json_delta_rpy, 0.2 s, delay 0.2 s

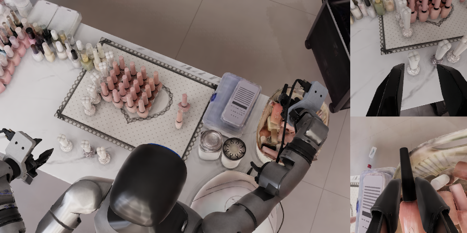R 438 -178 100, 63 43 -64, -1 -83 -56, 16. L 75 325 141, 80 -21 -56, -26 -97 -2, 35. Camera -163 -116 1320, 34 14 -93, 38 -93 0

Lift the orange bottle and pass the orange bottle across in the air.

{"right": {"position": {"x": 0.5, "y": 0.2, "z": 17.0}, "rotation": {"roll": 0.0, "pitch": -1.5, "yaw": 0.5}, "grip": 0.00}}
